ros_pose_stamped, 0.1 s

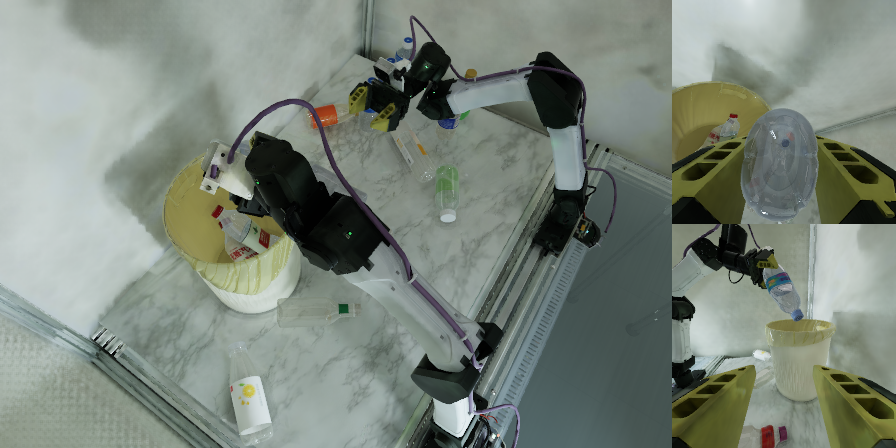R 465 -77 314, 16 98 12, 99 -16 -2, 57. L 487 231 476, 87 -36 -34, -5 -74 67, 47. Camera 128 518 1029, 29 -42 -86, -83 -56 -1
right_pose: {position: {x: 0.4649, y: -0.0768, z: 0.3144}, orientation: {x: -0.510, y: -0.425, z: -0.565, w: 0.490}}
right_gripper: {position: 0.0572}
left_pose: {position: {x: 0.4872, y: 0.2313, z: 0.4756}, orientation: {x: 0.801, y: 0.161, z: 0.479, w: 0.320}}
left_gripper: {position: 0.0474}

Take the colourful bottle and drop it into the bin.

right_pose: {position: {x: 0.4701, y: -0.0890, z: 0.3017}, orientation: {x: -0.534, y: -0.410, z: -0.567, w: 0.475}}
right_gripper: {position: 0.0581}
left_pose: {position: {x: 0.5108, y: 0.2642, z: 0.4572}, orientation: {x: 0.825, y: 0.126, z: 0.523, w: 0.174}}
left_gripper: {position: 0.0406}
